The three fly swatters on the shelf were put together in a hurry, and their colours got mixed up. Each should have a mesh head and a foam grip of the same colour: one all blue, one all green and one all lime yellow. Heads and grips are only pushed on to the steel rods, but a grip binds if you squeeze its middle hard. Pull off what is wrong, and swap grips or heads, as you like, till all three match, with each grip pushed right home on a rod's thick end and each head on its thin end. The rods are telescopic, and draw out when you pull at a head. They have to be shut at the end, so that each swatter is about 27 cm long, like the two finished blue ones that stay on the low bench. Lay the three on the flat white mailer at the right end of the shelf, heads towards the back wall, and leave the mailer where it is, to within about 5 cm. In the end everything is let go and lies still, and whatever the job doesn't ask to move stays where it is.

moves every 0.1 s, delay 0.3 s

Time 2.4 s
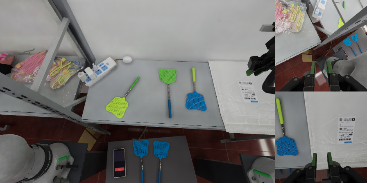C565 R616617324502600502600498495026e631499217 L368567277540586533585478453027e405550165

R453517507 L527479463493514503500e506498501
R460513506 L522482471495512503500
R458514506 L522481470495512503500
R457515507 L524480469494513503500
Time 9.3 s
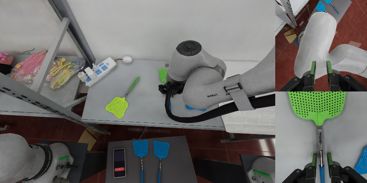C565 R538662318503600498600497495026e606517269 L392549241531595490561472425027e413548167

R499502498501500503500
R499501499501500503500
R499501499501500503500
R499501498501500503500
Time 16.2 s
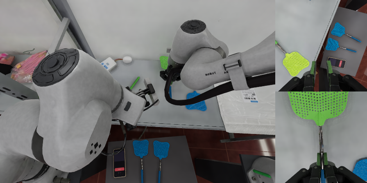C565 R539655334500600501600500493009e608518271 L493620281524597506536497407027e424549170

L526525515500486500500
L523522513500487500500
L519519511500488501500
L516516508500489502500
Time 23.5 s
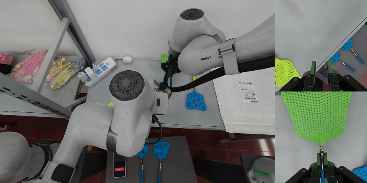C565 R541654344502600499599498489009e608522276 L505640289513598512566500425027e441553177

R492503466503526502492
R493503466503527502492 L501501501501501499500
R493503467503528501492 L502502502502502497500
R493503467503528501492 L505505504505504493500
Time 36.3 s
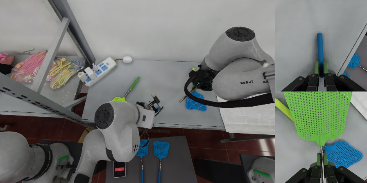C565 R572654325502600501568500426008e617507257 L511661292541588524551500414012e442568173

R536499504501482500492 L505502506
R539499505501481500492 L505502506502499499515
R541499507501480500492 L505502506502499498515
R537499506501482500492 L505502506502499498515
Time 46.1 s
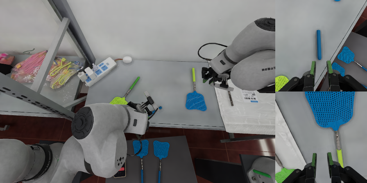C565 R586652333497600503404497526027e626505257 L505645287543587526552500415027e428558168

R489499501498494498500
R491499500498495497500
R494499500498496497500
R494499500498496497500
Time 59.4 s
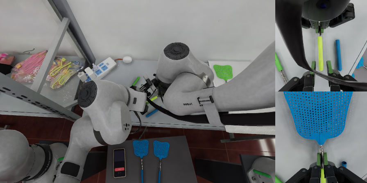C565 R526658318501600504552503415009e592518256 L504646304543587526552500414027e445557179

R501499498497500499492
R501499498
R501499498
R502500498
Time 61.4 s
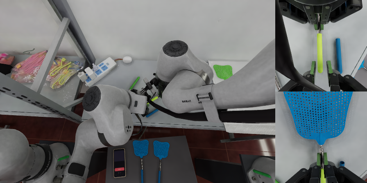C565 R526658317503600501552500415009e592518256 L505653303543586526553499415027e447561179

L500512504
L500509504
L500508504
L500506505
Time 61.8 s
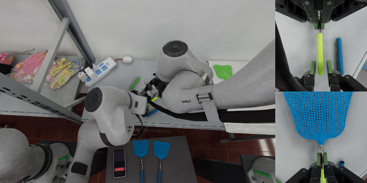C565 R526658317503600501552499415009e592518256 L505655303543586526553498415027e448563179

L500506504
L500506504
L500506504
L500506504
L500506504
L500505504
L500503503
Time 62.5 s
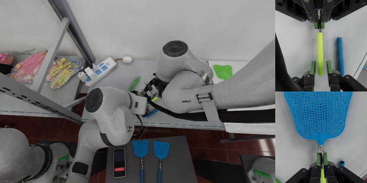C565 R526658317503600501552499415009e592518256 L505656304543586526553499415027e448563179

L500501502
hold
hold
L500499498
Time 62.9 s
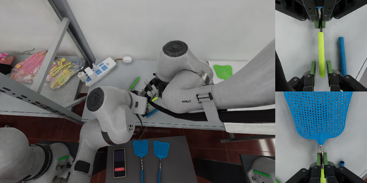C565 R526658317503600501552499415009e592518256 L505657304543587525552499414027e450563180

L500499498
L500499498
L500499497
L500499497
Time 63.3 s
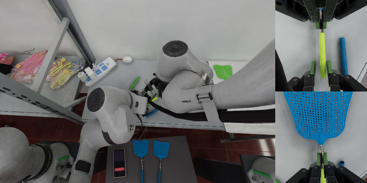C565 R526658317503600501552499415009e592518256 L505657305543587526552501414027e450564180

L500499497
L500499497
L500499497
L500499497
L500499497
L500499498
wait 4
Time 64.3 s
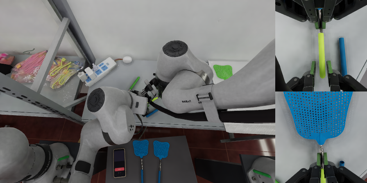C565 R526658317503600501552499415009e592518256 L506657305543586526552500415027e450563180

hold
L498499500500500500473
L499499500500500500473
L499499500500500500476
L498499500500500500487
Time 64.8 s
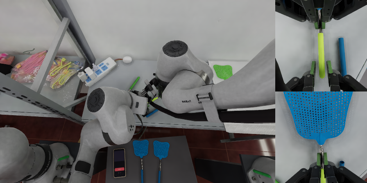C565 R526658317503600501552499415009e592518256 L506657305543586526552500415026e450563180

L498499500499500500488
L498499500499500500488
L498499500499500500488
hold
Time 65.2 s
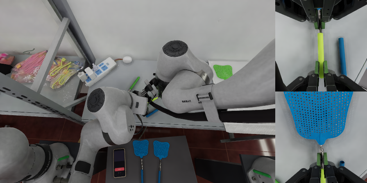C565 R526658317502600501552500415009e592518256 L506657305543586526552500415012e450563180

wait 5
R503500501 L499500500
R506500503
R512499507 L499502500
R519498510 L499502500
R525497514 L499503500
R532497518 L499503500
R538497521 L499504499
R543498523 L498505497
R546498524 L496507495
R547499524 L494508494
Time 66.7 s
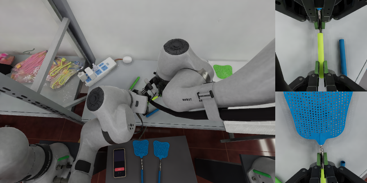C565 R526657318502600501552500415009e592517257 L506656305544586526553499415012e450562181

R549499525 L492510493499501503490
R550499526 L491510493499501503490
R549499526 L490511493499501503490
R547498525 L489511493499501503490
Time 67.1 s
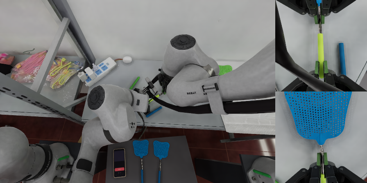C565 R532657322502600500552499415009e595517258 L508655306545585527553499415012e451562182

R543498524 L488512493499501504490
R540498522 L488512493499501504490
R535498519 L488512493499501504490
R525496512 L492510493500501503490
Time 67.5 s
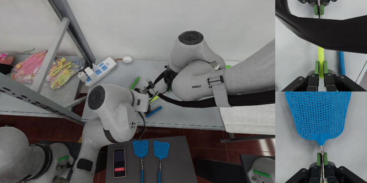C565 R539657325502600499552498415009e597516259 L508655306545585527553499415012e451562182

R516495506 L496508493
R510495503502498501492 L499505495
R510495503502498501492 L501503497
R511495504502498501492 L501503498
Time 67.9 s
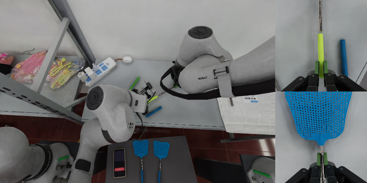C565 R548658331503600499550497414009e599516261 L506657306544586526553499415012e451562181

R510495503502498501492 L501503499
R508494502502498501492 L501503499
R506494501503498501492 L501503499
R505494500503498501492 L501503499
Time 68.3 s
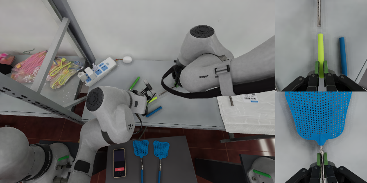C565 R549658332503600499550497414009e600516262 L505657305543586526552499415012e450562181

R505494500502498501492 L501503499
R505495499502498501492 L501502499
R505495499502498501492 L502501500
R505495499502498501492
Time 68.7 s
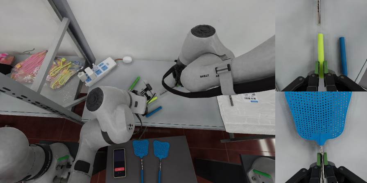C565 R550658333503600499550498414008e600516262 L505657305543587526552499415012e450562181

R505494500502498501492 L502500501
R505494500502498501492 L502500501
R505495500 L501500501
R504495500 L501500501
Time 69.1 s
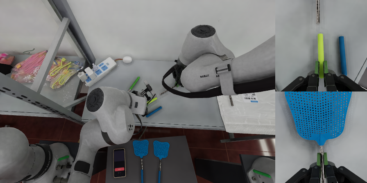C565 R550658333503600499550498414008e600516262 L505658304543587525552499415012e450562181

R504496500 L501500502
R504497500 L501500502
R504497500 L501500502
R504497500 L501500502
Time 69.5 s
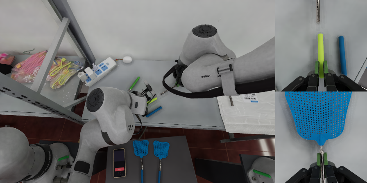C565 R551658333503600500551498414008e600515261 L505658304543587525552499415012e450562180

R504496500 L501500502
R503496501 L501500502
R503496500 L501500502
R503497500 L501500502
R503498500 L501500502
R503498500 L501500502
R502498501 L501500502
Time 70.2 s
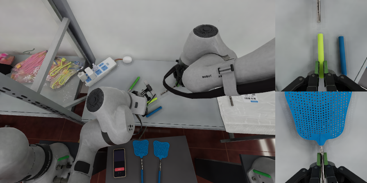C565 R551658332503600500551499414008e601515261 L505658304543587525552499415012e450562180

R502498501 L501500502
R502498501
R502498501
R502498501
R502498501
R502498500
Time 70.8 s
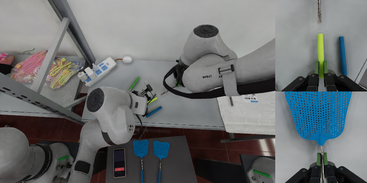C565 R551658332502600500551499414008e601515261 L505658304543587526552500414012e450563180

hold
hold
hold
hold
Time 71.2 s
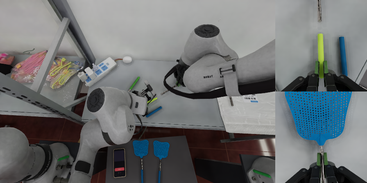C565 R551657333502600501552500414008e601514261 L505658305543587526552500414012e450563180

hold
R501502497501500499492 L501502499
R502503493 L501505499
R504505485502500497492 L501508500
R506507477503501496492 L501510500
R506508471503501495492 L501509502
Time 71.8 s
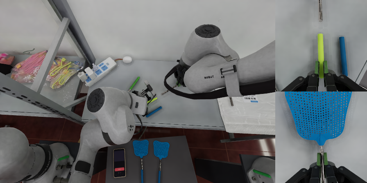C565 R552657332503600501552500415008e601514260 L505658305542587526552500414012e450563180

R507508467504502494492 L502507503
R506508471503502495492 L502504504
R505508476503502496492 L503502504
R502506485502503498492 L502502504500500499515
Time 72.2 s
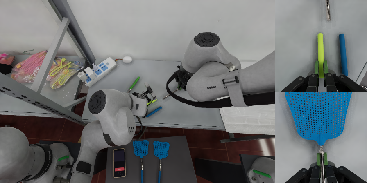C565 R554659328506600503554500416008e601514259 L505660304542587526552501414012e450564180

R501504492502503499492 L502502504500500499515
R500503497501503499492 L502496504500500499515
R500502498 L502490503500500499506
R500502499 L504480498
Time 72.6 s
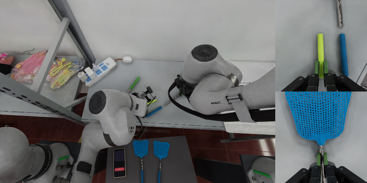C565 R555662320510599505554499416008e600513256 L505661304542587526552500414012e450564180

R500502499 L506471492
R500502499 L510474477
R499502499 L511480466
R499502499 L508489464
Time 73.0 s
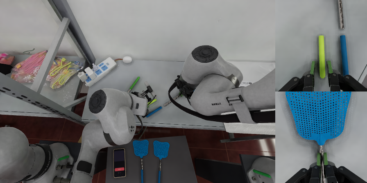C565 R555662320510599506554500416008e600513255 L505660304542587526552501415027e450564180

R499502499 L504499468
R499502499 L499505476
R499502499 L497510482
R500502499 L496509488
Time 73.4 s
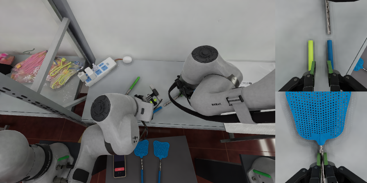C565 R555662320510599506553500415008e600513255 L511654298542586527552502414027e444563176

R500502500 L497509491
R500502500 L498508494498499498500
R500502500 L500509495498499497500
R500502500 L500509496498499497500
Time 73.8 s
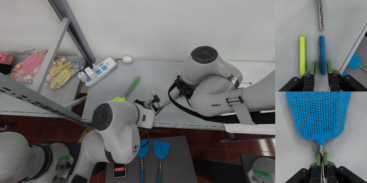C565 R555662320511599506552500415008e599513255 L511657293541587527551502414027e441563174

R500502500 L501510497
R500502501 L501507499
R500502501 L502506500
R501502501 L503505501
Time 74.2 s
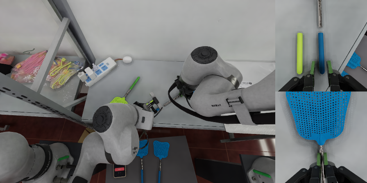C565 R555662319511599506552500415008e599513255 L510660292541587526552501415027e441563174

R501502501 L503503502
R501502501 L503502502
R500502501 L503500503
R500502501 L502500502
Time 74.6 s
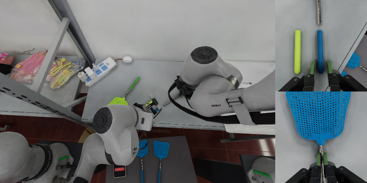C565 R555662319511599506552500415008e599513255 L510662291541587526553500415027e441564174

R500502501 L502500502
R500502501 L502500502
L502500502
L502500502
L502500502
L501500502
hold
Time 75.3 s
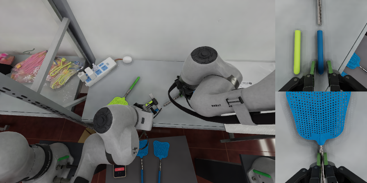C565 R555662319511599506552500415008e599513255 L510662291542587526553500415027e441564174

hold
hold
L501500498
L501500498
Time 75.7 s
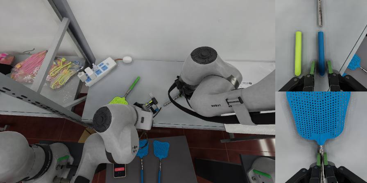C565 R555662319511599506552500415008e599513255 L510662292543587526553500415027e442564174

hold
hold
hold
hold
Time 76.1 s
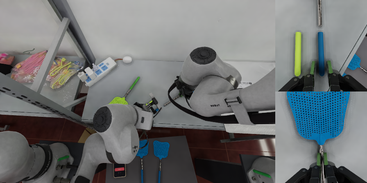C565 R555663320511599506552499415008e599513255 L510662292543587526552500415027e442564174

R499498499 L499500499500500500473
R498498498 L499500499500500500473
R495498497501499500492 L499500499500500500476
R492497496 L499500499500500500487
R493497497 L499499499500500500488
R494497497 L499500499500500500488
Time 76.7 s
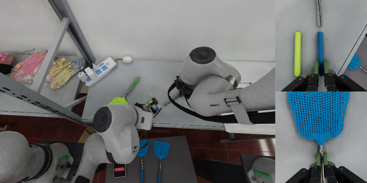C565 R555663320511599506552499415008e598513255 L510662292543587526552500415013e442564174

R495497498501500499492 L499501499500500500488
R497497499
R497498499
R498498500
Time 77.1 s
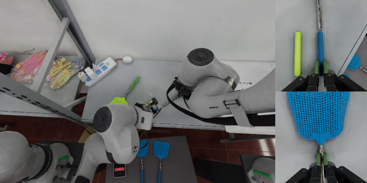C565 R553663319512599507553500415008e598513255 L510662292543587526552500415012e442564174

R499498500
hold
hold
hold
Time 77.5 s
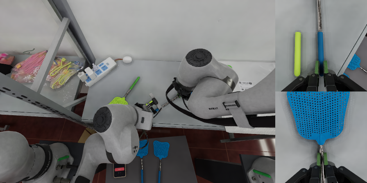C565 R553663318512599507553499415008e598513254 L510662292543587526552500415012e442564174

hold
hold
hold
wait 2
R500499499
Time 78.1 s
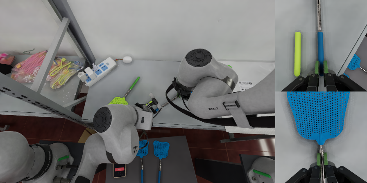C565 R552662318512599507553500415008e597513254 L510662292543586526552500415012e442564174

R499499499
R497499498
R496499497
R495499496
R495499496
R494499495
R494500496
R495500496
R496500497
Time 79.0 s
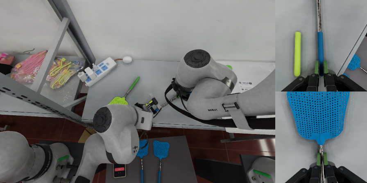C565 R551662318512599508553500415008e597513254 L510662292543586526552500415012e442564174

R497500498
R498500498
R499501499
hold
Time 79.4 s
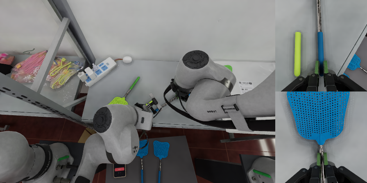C565 R550662317512599508553500415008e597513253 L510662292543586526552500415012e442564174

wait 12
R497499499 L499498499
R495497497 L499496499
R489493493499500501492 L499491499
R483489490499500502492 L500486499
R478487487498500503492 L500482500
R474485485498500504492 L502478502
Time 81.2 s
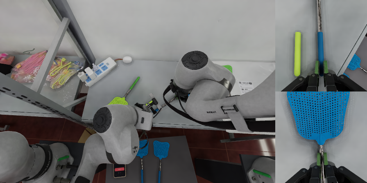C565 R549662316512599507553500415008e597513253 L510662292543586526552500415012e442564174

R471485482497501505492 L504477503
R471487481497501505492 L505477503
R471489480497501505492 L506478503
R470490480497501506492 L507479504
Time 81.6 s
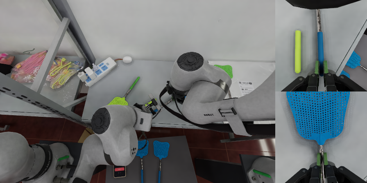C565 R543661313511599506554499416008e596513253 L509661291542587526551501414012e440563173

R468491479497501506492 L511478506
R468491480497500506492 L515478508500498498490
R471492482497500506492 L519478510500498497490
R471492483498499506492 L522478512500498496490
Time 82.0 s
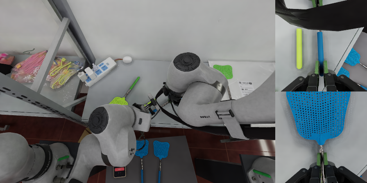C565 R538660309508600504552499415008e596513252 L507659290541588525551501414012e439560173

R471492484498499507492 L524478514500498496490
R470492484498498507492 L526477515501498496490
R469492483498498508492 L528476516501498495490
R470492484498498508492 L530475517501498494490
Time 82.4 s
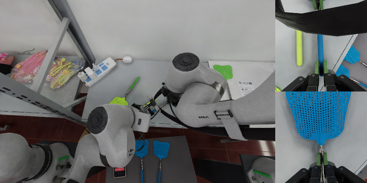C565 R537660308507600502551498414008e596513252 L506659289540588525550501414012e438559173

R470493484497498509492 L533475519502498493490
R470493484496497510492 L535475520503498491490
R470494485496497511492 L537475522504498489490
R471494486497498512492 L537475524506498488490
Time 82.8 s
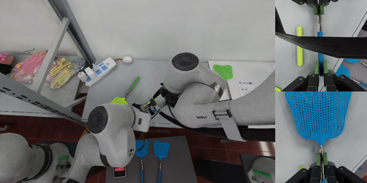C565 R534660306505600500551498414009e596513252 L506658289540588525550502414012e439559173

R472494488498498511492 L536475524506498489490
R473494488498498511492 L536476525507499489490
R473495487498499511492 L536476525508499489490
R473495487498499510492 L536477525508499489490
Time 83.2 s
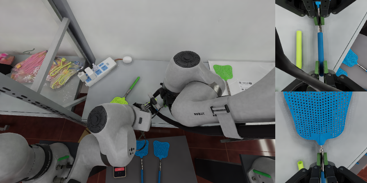C565 R531659304500600496551496414009e596513253 L508657290543587525551499414012e439559174

R470494486499499510492 L536477524508499490490
R468494484500498510492 L536477524508499491490
R467494483500498509492 L536477523507499491490
R468494482501499508492 L536476522507499492490
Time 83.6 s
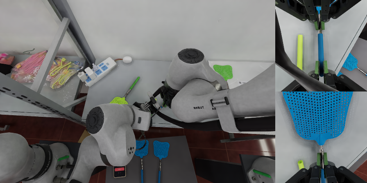C565 R531659304496600492551495414009e598513255 L510656291547584527552498414012e439560173

R468494482501499508492 L535476522507499492490
R467493482501499508492 L535476522507499492490
R468493481501499507492 L536476521506499492490
R468493482501498507492 L536475521506499492490
